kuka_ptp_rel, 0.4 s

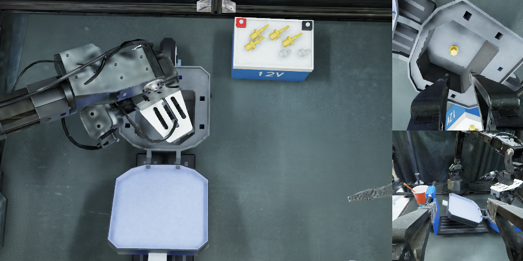R joints -1 -56 68 1 -15 -1, -1 -170 308, 1 100 4, 100 -1 1, 69. L joints 27 16 0 0 71 174, 197 75 114, 2 -2 -100, 85 53 1, 26. Camera 9 18 883, 19 1 -98, 2 -100 -1

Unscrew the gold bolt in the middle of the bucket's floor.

L: PTP_REL {A1 0.03, A2 2.83, A3 3.33, A4 -0.29, A5 -5.89, A6 -0.01}
L: GRIP(25.8)
